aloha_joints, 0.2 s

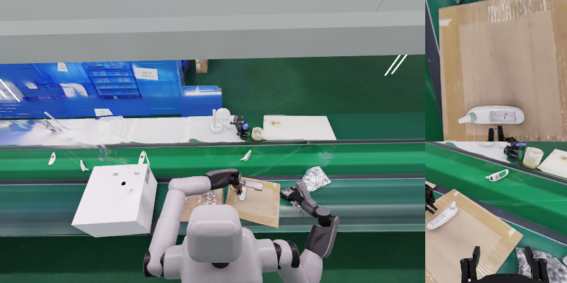R joints -23 25 49 -111 1 34 68, 365 -433 173, 77 29 -57, 38 -93 3, 70. L joints -85 -10 117 -61 -49 36 -33, 438 -179 62, 15 -27 -95, -94 27 -22, 6. Camera -108 16 1240, 64 -2 -77, -5 -100 -2
[-1.485, -0.169, 2.037, -1.073, -0.854, 0.631, -0.572, 0.08, -0.403, 0.437, 0.858, -1.933, 0.022, 0.595, 1.189, 1.00]

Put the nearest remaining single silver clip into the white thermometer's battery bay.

[-1.474, -0.164, 2.021, -1.074, -0.842, 0.638, -0.578, 0.04, -0.403, 0.437, 0.858, -1.933, 0.022, 0.595, 1.189, 1.00]
